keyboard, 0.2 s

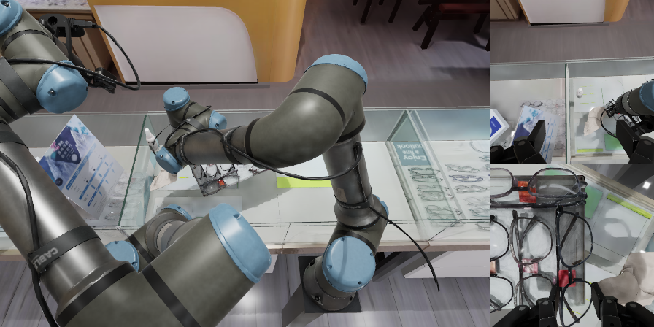R -199 881 630, 0 100 0, -90 0 -44, 44. L -380 496 570, 0 87 49, 100 0 0, 88. Camera 916, 0 82 57, 100 0 0

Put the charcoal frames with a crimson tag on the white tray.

R> f8 x40
